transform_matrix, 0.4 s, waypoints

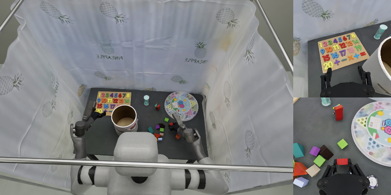R 449 -206 61, 60 35 -72, 51 -86 0, 28. L 471 329 211, 79 -20 -58, -25 -97 -1, 72. Camera -121 -33 1366, 53 2 -85, 4 -100 0
right matrix: 0.620 0.508 0.599 0.449 0.365 -0.862 0.352 -0.206 0.695 0.001 -0.719 0.061; gripper: 0.028
left matrix: 0.558 -0.249 0.792 0.471 -0.152 -0.969 -0.197 0.329 0.816 -0.010 -0.578 0.211; gripper: 0.072

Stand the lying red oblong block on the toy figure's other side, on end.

right matrix: 0.593 0.514 0.620 0.451 0.372 -0.858 0.356 -0.207 0.714 0.019 -0.700 0.092; gripper: 0.014
